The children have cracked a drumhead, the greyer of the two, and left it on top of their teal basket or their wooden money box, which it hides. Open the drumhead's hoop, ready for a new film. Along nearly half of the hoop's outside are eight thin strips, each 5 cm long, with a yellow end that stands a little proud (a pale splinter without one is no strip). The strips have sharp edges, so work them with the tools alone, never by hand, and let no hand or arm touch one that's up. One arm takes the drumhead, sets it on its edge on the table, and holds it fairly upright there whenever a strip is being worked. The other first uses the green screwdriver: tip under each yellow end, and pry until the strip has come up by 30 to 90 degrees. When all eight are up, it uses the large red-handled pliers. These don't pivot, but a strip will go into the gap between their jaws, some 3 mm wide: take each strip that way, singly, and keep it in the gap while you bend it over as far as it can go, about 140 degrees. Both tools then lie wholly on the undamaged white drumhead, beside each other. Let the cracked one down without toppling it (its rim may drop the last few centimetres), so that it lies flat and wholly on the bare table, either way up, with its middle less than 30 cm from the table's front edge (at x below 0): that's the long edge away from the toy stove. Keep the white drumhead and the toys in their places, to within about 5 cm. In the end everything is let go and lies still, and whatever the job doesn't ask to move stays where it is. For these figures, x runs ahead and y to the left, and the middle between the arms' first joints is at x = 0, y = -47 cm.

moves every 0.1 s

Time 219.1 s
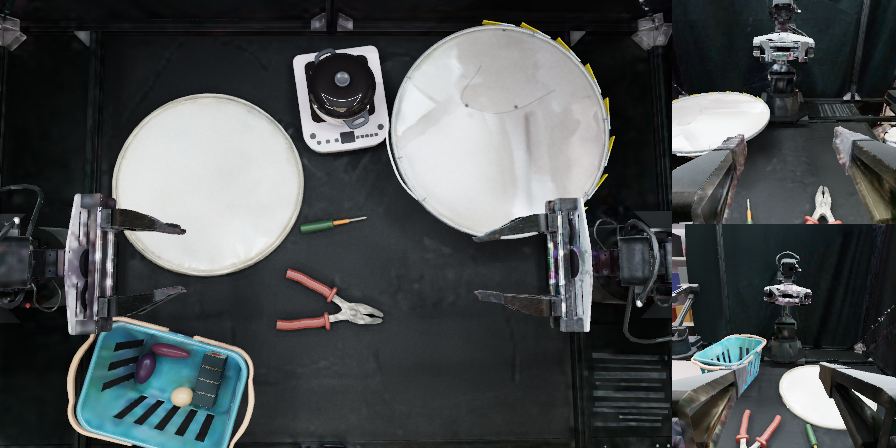C585 R543645247400498498502502400056 L462638251600492502501496400055

R501501500492500502500 L505511502500499502500
R503501500484499504500 L511521504500499505500
R504503500479499504500 L515528506501498507500
R504503502479500504500 L516530507501498507500
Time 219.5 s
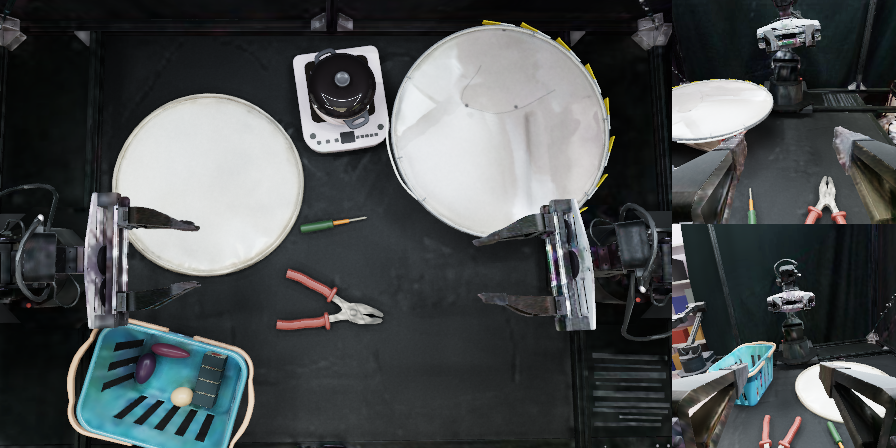C585 R544646247400495498503483402056 L465644253600497503503496400055

R504503503480501505500 L516530506501498507500
R504503503479502505500 L516529506501499507500
R504504502477502504500 L515529506501499507495
R503505500477502504500 L515529506501498506495
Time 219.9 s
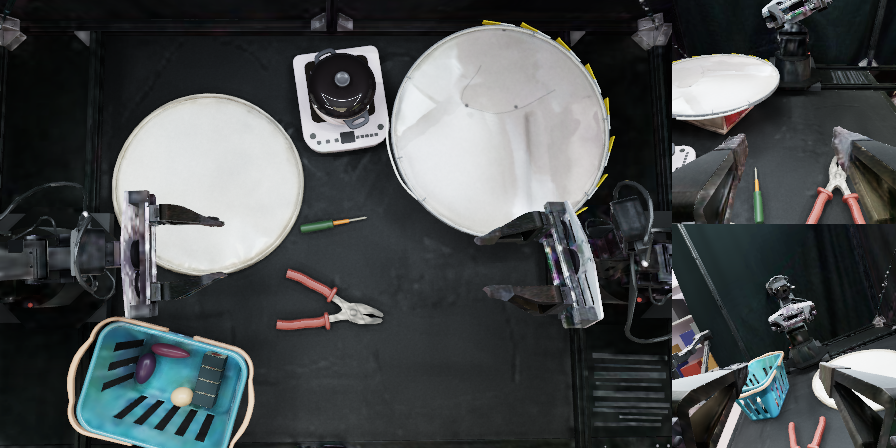C585 R545647248401490503502457410056 L470655255600505505506497400053

R503507500477503503500 L514527505500498506500
R503507500477504503500 L514526505501499506500
R503510501477505502500 L513526505501499506500
R504510501478505502500 L513525506501499505500
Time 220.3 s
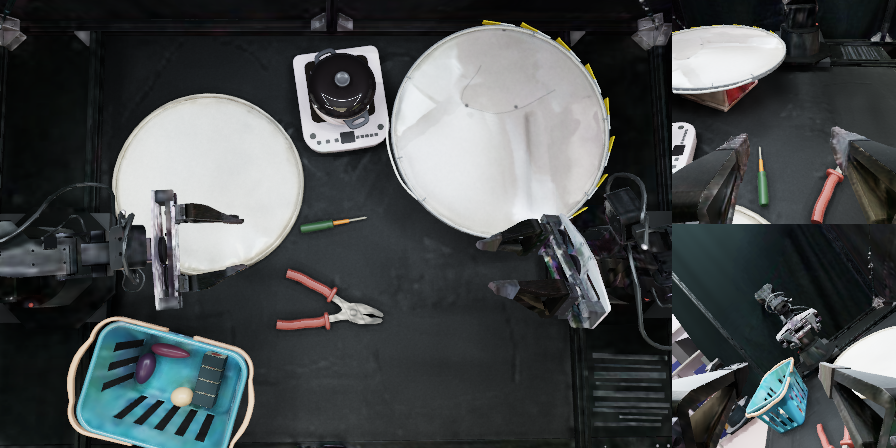C585 R547648248401488509501436423056 L474664257599513507508497400051

R504511501479506502500 L514521505500499504500
R503512502480507501500 L514520505501499504500
R503512501480508501500 L515517505501499504495
R504513501480509501500 L515516505501499503495
